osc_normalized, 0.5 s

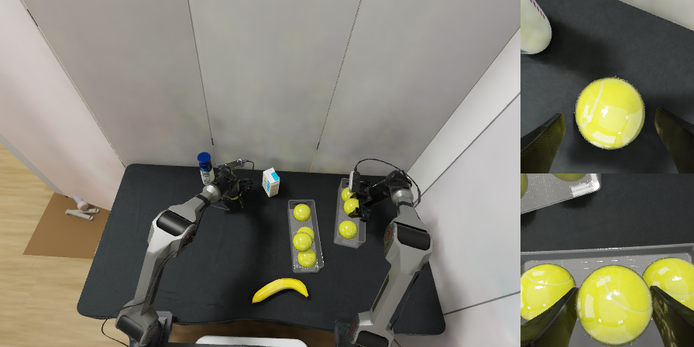R 435 -347 71, 8 37 -93, 98 -20 0, 64. L 492 103 42, 34 -2 -94, 32 -94 13, 92. Camera -91 0 1060, 55 0 -83, 4 -100 2

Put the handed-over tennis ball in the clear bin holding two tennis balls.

[-0.001, -0.002, -0.090, 0.000, 0.000, 0.000, 0.02, 0.012, -0.013, -0.052, 0.000, 0.000, 0.000, -0.85]
